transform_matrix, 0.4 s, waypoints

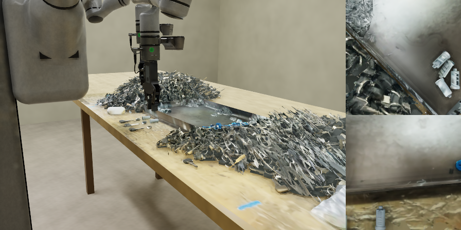R 268 -46 76, 1 -3 -100, -1 -100 3, 26. L 355 204 116, 1 0 -100, -66 -75 0, 41. Camera -143 -946 298, 46 85 -25, 88 -47 0
right matrix: 1.000 -0.006 0.006 0.268 -0.006 -0.999 -0.032 -0.046 0.006 0.032 -0.999 0.076; gripper: 0.026
left matrix: 0.749 -0.662 0.008 0.355 -0.662 -0.749 0.000 0.204 0.006 -0.005 -1.000 0.116; gripper: 0.041

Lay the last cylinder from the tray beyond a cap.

right matrix: 1.000 -0.018 0.005 0.268 -0.018 -1.000 -0.013 -0.172 0.005 0.013 -1.000 0.090
left matrix: 0.749 -0.663 0.008 0.354 -0.663 -0.749 -0.001 0.204 0.006 -0.004 -1.000 0.116; gripper: 0.042
